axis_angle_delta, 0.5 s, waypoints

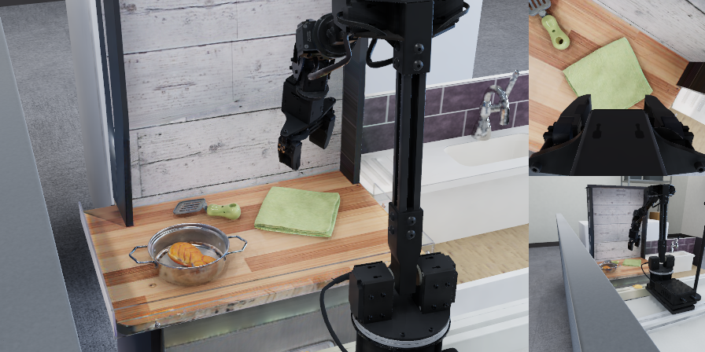R 331 -32 110, 26 -3 -97, 48 -87 15, 50. Camera -539 327 592, 82 -29 -49, -33 -94 0

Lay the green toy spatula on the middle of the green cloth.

position: 3.5 9.4 -3.7; rotation: -0.07 0.53 0.84 22.1
